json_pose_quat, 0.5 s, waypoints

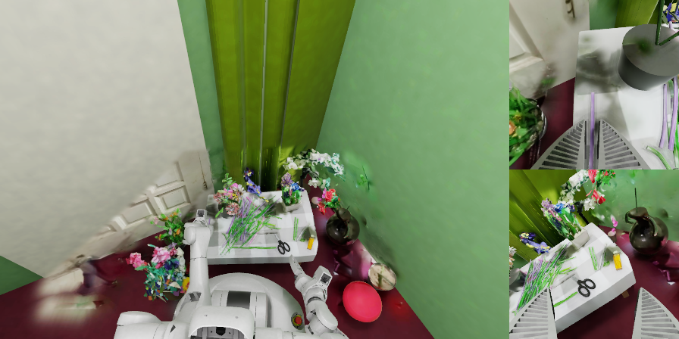R 347 -262 202, 76 2 -65, -30 -87 -38, 119. L 580 207 21, 50 0 -87, 0 -100 0, 17. Camera -58 -68 1353, 62 3 -79, 5 -100 1
{"right": {"position": [0.347, -0.262, 0.202], "rotation": [0.114, -0.879, 0.223, -0.405], "gripper": 0.119}, "left": {"position": [0.580, 0.207, 0.021], "rotation": [0.000, -0.966, -0.001, -0.257], "gripper": 0.017}}

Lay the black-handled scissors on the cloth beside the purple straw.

{"left": {"position": [0.526, 0.260, 0.102], "rotation": [0.012, -0.938, -0.023, -0.346], "gripper": 0.018}}
